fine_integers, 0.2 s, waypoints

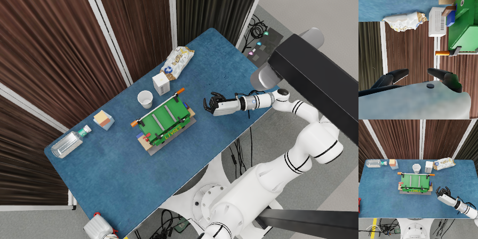R 406 -182 216, 96 -3 -28, 3 100 0, 33, tips -9 73 130, -9 128 136, -15 88 81, -33 87 76, -52 92 73. L 286 506 26, 0 0 -100, 98 22 0, 17, tips -7 78 136, -5 119 142, 6 89 89, 23 90 84, 42 97 82. Camera 139 207 1201, 26 -21 -94, -64 -77 0
40639,-18163,21579,266,18527,-185,3294,-936,7261,12953,-860,12774,13557,-1499,8800,8075,-3286,8739,7594,-5191,9224,7273,28645,50600,2592,-19623,-24451,-16,1659,-726,7802,13590,-536,11899,14239,558,8899,8874,2345,9032,8421,4189,9707,8167

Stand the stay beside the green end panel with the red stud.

40639,-18163,21576,278,18520,-190,3270,-937,7309,12942,-858,12729,13545,-1499,8800,8074,-3286,8739,7594,-5191,9224,7273,28663,50675,2501,-19657,-24524,-37,0,-727,7908,13554,-533,11798,14194,560,8898,8884,2345,9032,8420,4191,9707,8174
